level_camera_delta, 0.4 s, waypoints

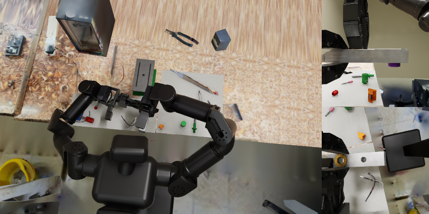R -71 1266 330, -10 99 -2, -94 -9 32, 28. L -68 1294 369, 96 7 -28, -8 100 -2, 26. Camera 1445, 0 96 28, 100 0 0

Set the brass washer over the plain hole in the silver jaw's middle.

R499501500500500500513 L500501500500500500474
